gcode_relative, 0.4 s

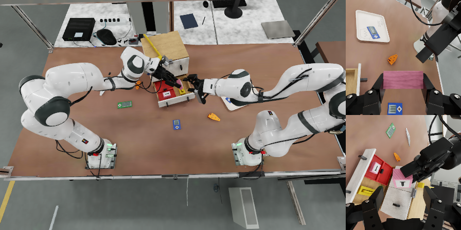R 282 -79 390, 47 69 -55, 37 41 84, 71. L 308 -32 363, -20 -81 -55, -90 -7 43, 57. Camera -274 -8 1192, 41 1 -91, -1 -100 -2

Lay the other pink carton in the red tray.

T1 G91 G1 X7.9 Y11.8 Z-9.9 A0.3 B0.1 C-0.4 S71.7
T2 G91 G1 X0.0 Y0.0 Z0.0 A0.0 B0.0 C0.0 S16.3
